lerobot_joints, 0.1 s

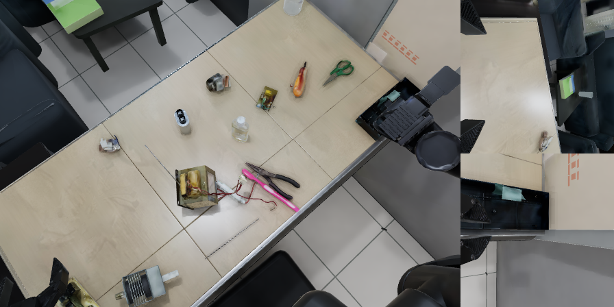R joints 79 -68 -55 -131 -128 -27 -82, 249 -606 93, 4 -57 -82, -100 -7 0, 17. L joints -2 11 18 -135 -29 72 -61, 475 348 113, 78 -19 -60, -24 -97 0, 103. Camera 212 -8 904, 26 -19 -95, -59 -81 0
{"right_j1.pos": 79.3, "right_j2.pos": -67.8, "right_j3.pos": -55.3, "right_j4.pos": -131.1, "right_j5.pos": -127.6, "right_j6.pos": -27.3, "right_j7.pos": -82.0, "right_grip.pos": 16, "left_j1.pos": -1.6, "left_j2.pos": 10.6, "left_j3.pos": 18.4, "left_j4.pos": -135.1, "left_j5.pos": -29.2, "left_j6.pos": 72.5, "left_j7.pos": -60.7, "left_grip.pos": 100}

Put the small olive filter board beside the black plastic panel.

{"right_j1.pos": 79.4, "right_j2.pos": -67.8, "right_j3.pos": -55.4, "right_j4.pos": -131.2, "right_j5.pos": -127.6, "right_j6.pos": -27.3, "right_j7.pos": -82.0, "right_grip.pos": 19, "left_j1.pos": -1.6, "left_j2.pos": 10.6, "left_j3.pos": 18.4, "left_j4.pos": -135.1, "left_j5.pos": -29.2, "left_j6.pos": 72.5, "left_j7.pos": -60.7, "left_grip.pos": 100}
